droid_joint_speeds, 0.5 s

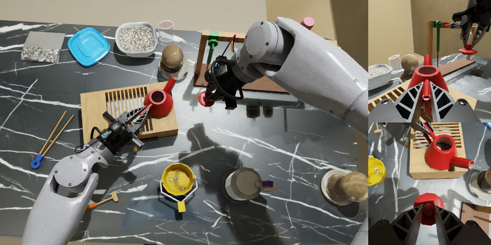R joints 6 -54 -26 -75 45 14 59, 462 -83 164, -7 42 -91, 99 16 0, 15. L joints -73 65 101 -103 -18 -2 -23, 429 89 119, 78 -61 -15, -61 -79 0, 9. Camera 164 3 854, 30 -3 -95, 3 -100 4

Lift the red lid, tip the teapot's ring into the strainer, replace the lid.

[-0.02, -0.36, 0.04, 0.28, -0.01, -0.12, 0.16, 1.00, 0.00, 0.00, 0.00, 0.00, 0.00, 0.00, 0.00, 1.00]
